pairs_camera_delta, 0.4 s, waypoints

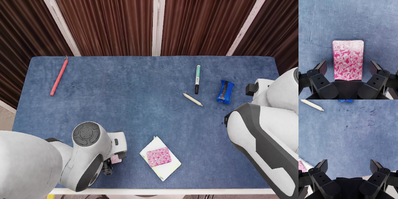R 307 95 705, -1 41 91, 98 18 -7, 85. L -162 225 845, -1 42 91, 23 88 -41, 84. Camera 884, 1 -40 -91

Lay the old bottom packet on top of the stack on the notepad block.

R: position x=+0 y=+0 z=+0 | L: position x=+4 y=-1 z=+1 rotation rx=+1.0 ry=-0.2 rz=-0.8 grip=+1
